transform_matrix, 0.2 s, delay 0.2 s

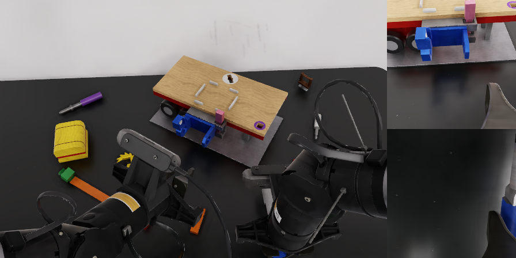R 184 -101 42, -2 1 -100, 2 -100 -1, 21. L 279 50 126, 73 -47 -50, -56 -83 -3, 23. Camera 14 19 567, 62 2 -78, -1 -100 -3
right matrix: 1.000 0.025 -0.016 0.184 0.025 -1.000 0.008 -0.101 -0.016 -0.008 -1.000 0.042; gripper: 0.021
left matrix: 0.397 -0.557 0.729 0.279 -0.300 -0.830 -0.470 0.050 0.867 -0.032 -0.497 0.126; gripper: 0.023

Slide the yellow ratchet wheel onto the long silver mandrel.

right matrix: 0.999 0.049 -0.017 0.175 0.049 -0.999 0.001 -0.079 -0.017 -0.002 -1.000 0.029; gripper: 0.000
left matrix: 0.398 -0.556 0.730 0.279 -0.299 -0.830 -0.470 0.050 0.867 -0.032 -0.497 0.125; gripper: 0.022
